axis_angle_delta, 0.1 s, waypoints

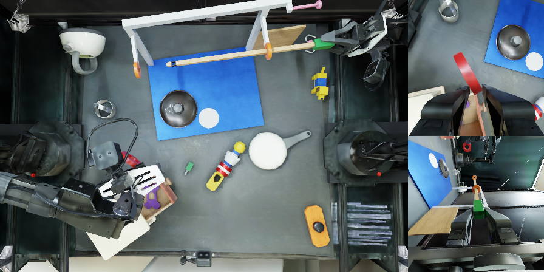R 271 -288 226, -14 99 1, 1 0 100, 20. L -35 159 186, 40 8 -91, 39 -92 10, 16. Camera 3 -10 870, 6 1 -100, 0 -100 -1

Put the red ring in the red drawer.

right position: -0.1 0.0 0.0; rotation: -0.96 0.20 0.20 0.4; gripper: 0.8
left position: -4.5 0.7 -1.4; rotation: -0.10 0.93 0.36 10.0; gripper: 0.0
